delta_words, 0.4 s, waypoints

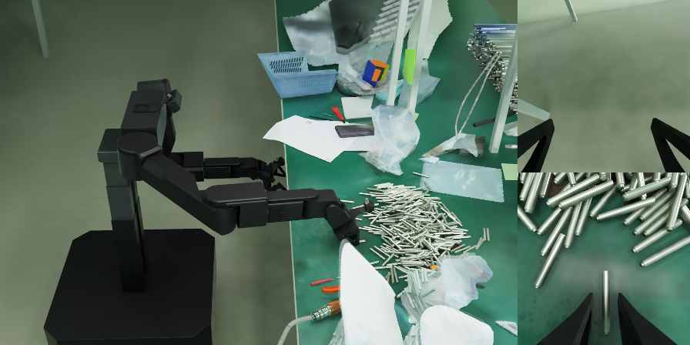R 285 1198 1397, 50 86 8, 15 0 -99, 24. L 108 1473 2072, 82 56 13, 5 16 -99, 99. Base. Camera 1212, 0 56 83, 100 0 0

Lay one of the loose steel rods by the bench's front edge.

R right 1 away 3 tipaway 0 close 24 L close 1 B500500500
